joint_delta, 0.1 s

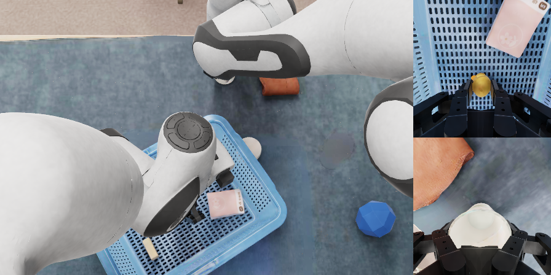R joints 0 40 29 -104 -26 137 119, 579 41 55, 0 0 -100, -86 51 0, 64. L joints 6 -3 -41 -169 -5 159 -23, 243 97 43, -12 8 -99, -77 -63 4, 26. Camera 81 20 891, 35 5 -94, 13 -99 0

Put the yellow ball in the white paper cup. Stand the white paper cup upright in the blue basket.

R497493504499505493497499 L470415499498385427581474
